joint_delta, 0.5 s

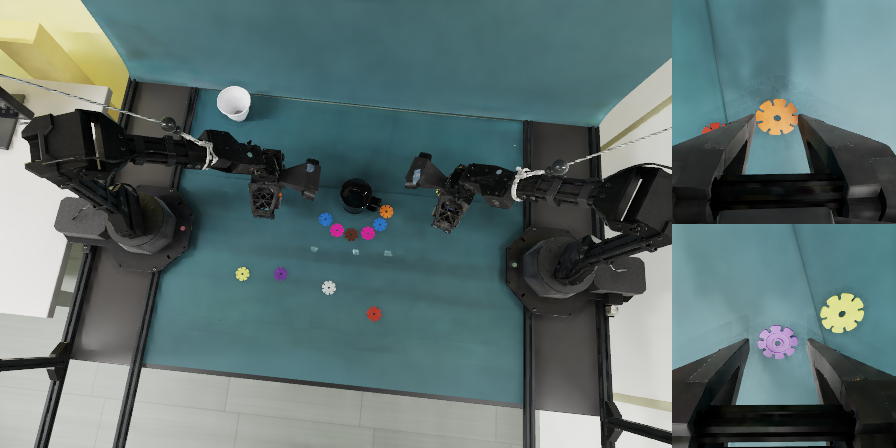R joints -26 1 45 1 44 -8, 123 -223 22, 0 1 -100, 95 -32 0, 42. L joints 22 1 40 -3 44 25, 106 184 38, -1 -8 -100, -100 2 1, 32. Camera -217 17 1048, 26 2 -97, 11 -99 1

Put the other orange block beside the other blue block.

R503500508496498504500 L475619340416497753494
